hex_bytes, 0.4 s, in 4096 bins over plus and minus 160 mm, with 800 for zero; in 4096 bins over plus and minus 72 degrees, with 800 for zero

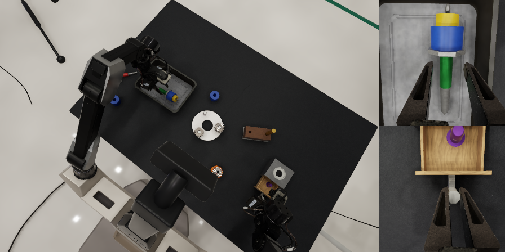R 292 813 -115, 32 86 41, 79 0 -61, 13. L -113 785 346, 44 85 -29, -57 1 -82, 33. Camera 855, 0 98 22, 100 0 0

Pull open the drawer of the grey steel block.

79C8077C5800800800FFF800800800800800800A74
